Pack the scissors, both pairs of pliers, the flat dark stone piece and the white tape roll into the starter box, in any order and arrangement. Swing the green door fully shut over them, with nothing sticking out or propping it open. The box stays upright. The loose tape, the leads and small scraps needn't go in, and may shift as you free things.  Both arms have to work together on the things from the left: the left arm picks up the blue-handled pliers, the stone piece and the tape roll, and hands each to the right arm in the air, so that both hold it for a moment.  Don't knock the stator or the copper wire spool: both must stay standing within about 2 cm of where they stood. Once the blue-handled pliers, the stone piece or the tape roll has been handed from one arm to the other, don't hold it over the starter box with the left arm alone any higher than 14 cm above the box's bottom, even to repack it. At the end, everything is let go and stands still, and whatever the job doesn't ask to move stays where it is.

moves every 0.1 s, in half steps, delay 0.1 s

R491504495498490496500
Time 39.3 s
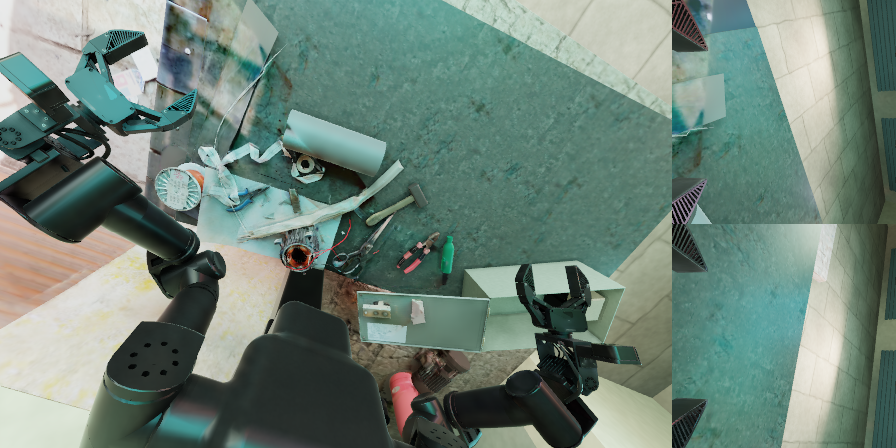C612 R625631178503558581600503495103e562604069 L432629277563557554565501424104e418625170

R484508491496480492500
R473522480492464485500
R462528473489454482500
R458534469488448480494
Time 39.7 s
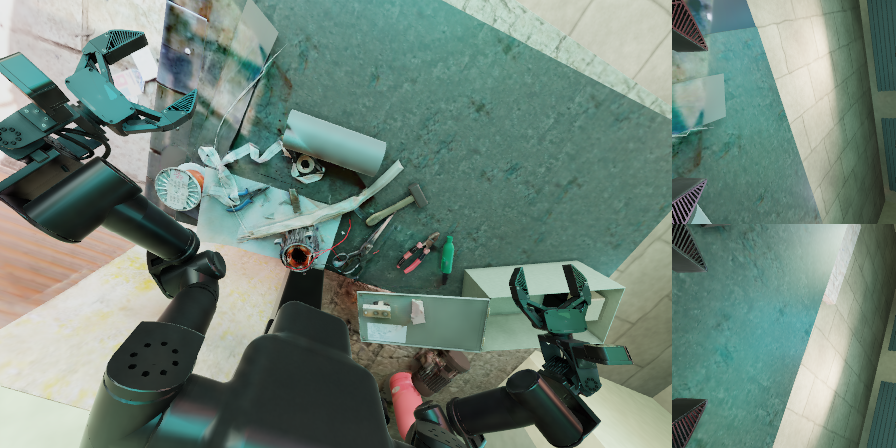C612 R620632176492560579599494514103e564600066 L432629277563557554565501424104e418625170

R456534468488444477494
R455536467488444477493
R455534467488444477495
R455534467489444475495
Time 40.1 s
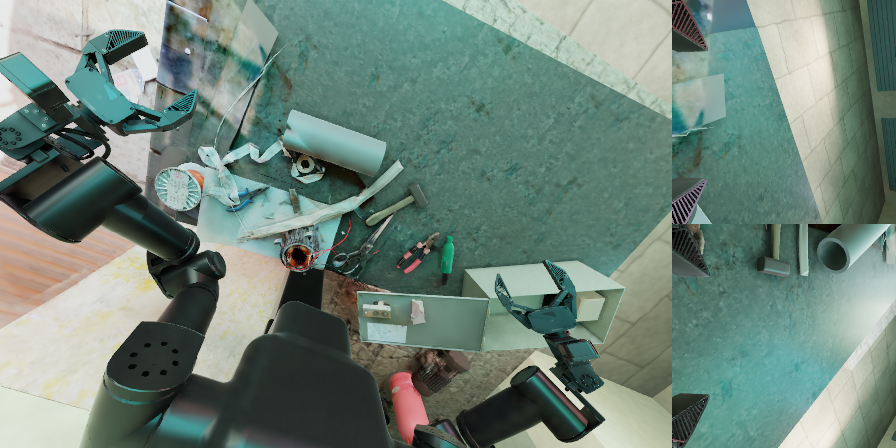C612 R611638170473569568583481553097e570593063 L432629277563557554565501424104e418625170

R455532467491444474500
R453532468492444475495
R453532468492444475500
R455532467491444474495
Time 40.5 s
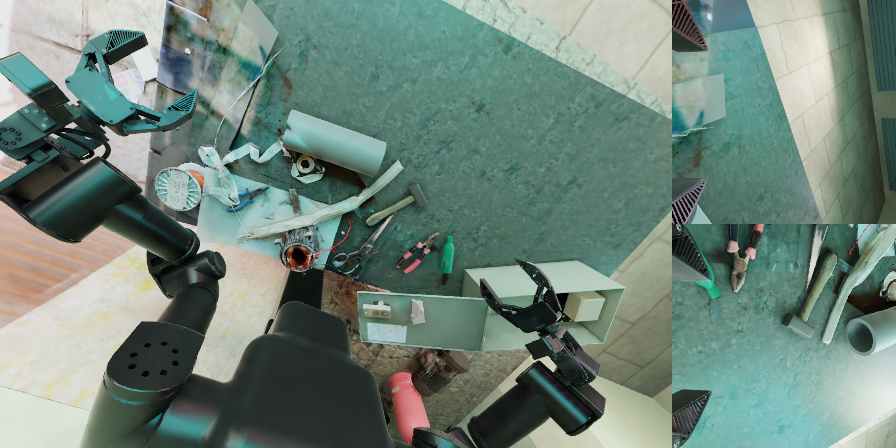C612 R602644164463578550550471582092e576588064 L432629277563557554565501424104e418625170

R453532468491444474500
R453530468492444472495
R451530469494444474500
R449528470494442474494
